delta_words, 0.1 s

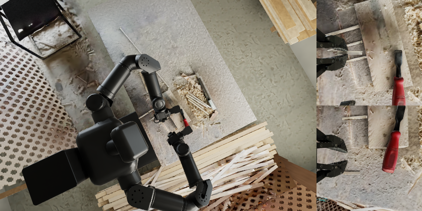R 104 1357 -49, -1 100 0, 52 0 -86, 24. L 24 1348 103, 0 100 0, 33 0 -94, 10. Camera 1404, 0 99 14, 100 0 0

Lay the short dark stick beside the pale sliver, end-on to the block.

R right 11 up 1 near 14 tipright 1 L right 15 down 5 near 26 ccw 6 close 10
